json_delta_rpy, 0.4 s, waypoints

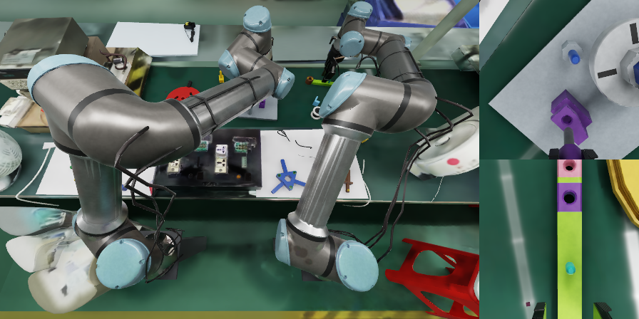R 838 -439 42, 1 0 -100, -99 16 0, 41. L 675 -107 143, 17 -21 -96, 77 64 0, 21. Camera 76 1 753, 38 0 -93, 1 -100 0

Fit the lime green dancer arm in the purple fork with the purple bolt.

{"right": {"position": {"x": -1.0, "y": 0.0, "z": -32.7}, "rotation": {"roll": 0.0, "pitch": 0.1, "yaw": 0.0}}, "left": {"position": {"x": -0.1, "y": 0.0, "z": -0.7}, "grip": 0.00}}
